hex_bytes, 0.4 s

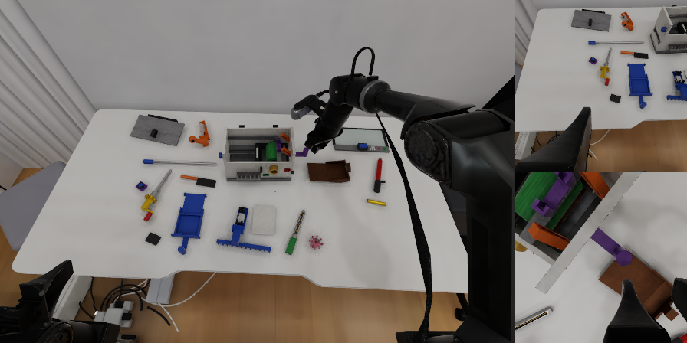R 175 561 456, -6 99 13, 76 -4 65, 38. L -305 344 72, 3 65 76, 100 2 -5, 100. Camera 684, 0 84 54, 100 0 0

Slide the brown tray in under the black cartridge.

6CD8EC87B8607C848D9E0800800800800800800000
